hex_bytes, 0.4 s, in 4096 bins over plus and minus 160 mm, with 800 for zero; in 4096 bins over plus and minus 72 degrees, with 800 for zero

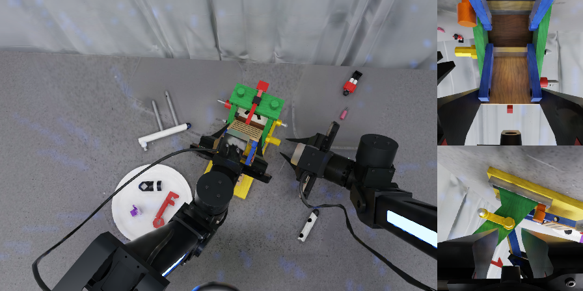R 153 669 209, -71 46 53, -38 38 -84, 31. L 51 631 227, 39 25 89, -92 0 40, 70. Camera 768, 0 95 31, 100 0 0

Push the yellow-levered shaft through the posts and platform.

8008008008008008009D37A47FD86C80080080030A
